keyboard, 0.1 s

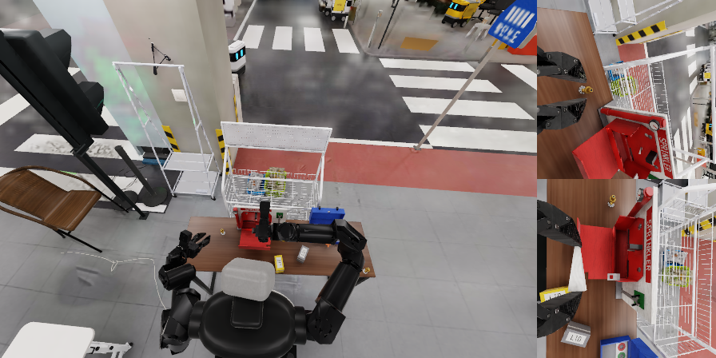R -7 1018 452, 1 92 40, 100 1 -3, 70. L -336 1111 466, 34 57 74, 91 0 -42, 26. Camera 1357, 1 79 62, 100 -1 0

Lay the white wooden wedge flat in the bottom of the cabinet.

R> a11 f17 w14 i1 x41
